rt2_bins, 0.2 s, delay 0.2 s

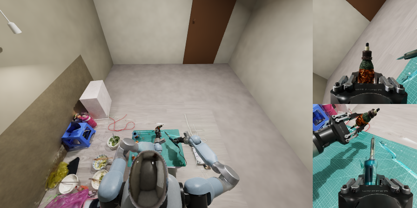R 517 -182 120, 34 60 -72, 64 -71 -29, 29. L 663 -23 130, 95 -2 -30, -26 -57 -78, 37. Camera -53 -36 1360, 67 3 -75, 2 -100 -2

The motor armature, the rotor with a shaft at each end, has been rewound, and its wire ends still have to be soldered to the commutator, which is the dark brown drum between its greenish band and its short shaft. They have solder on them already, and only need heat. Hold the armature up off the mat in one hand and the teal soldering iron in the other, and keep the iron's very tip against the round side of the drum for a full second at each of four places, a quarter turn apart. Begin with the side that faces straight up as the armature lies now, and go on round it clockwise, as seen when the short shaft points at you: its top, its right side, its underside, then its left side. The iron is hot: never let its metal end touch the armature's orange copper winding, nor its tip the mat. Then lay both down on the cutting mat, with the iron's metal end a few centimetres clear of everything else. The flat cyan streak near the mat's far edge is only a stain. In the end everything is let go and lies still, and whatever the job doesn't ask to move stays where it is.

0 131 132 132 129 127 123 255 130 127 126 149 120 116 255
